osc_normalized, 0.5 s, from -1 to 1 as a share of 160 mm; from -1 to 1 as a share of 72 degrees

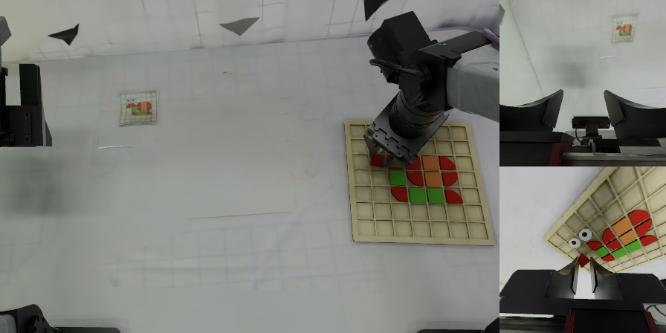R 296 -188 38, 16 -12 -98, -68 -73 -2, 23. L 275 350 148, 42 -1 -91, -1 -100 0, 87. Camera 6 11 682, 39 2 -92, 1 -100 -2

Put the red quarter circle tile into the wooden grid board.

[-0.012, -0.002, -0.022, 0.000, 0.005, 0.003, 0.61, 0.000, 0.000, 0.000, 0.000, 0.000, 0.000, -1.00]
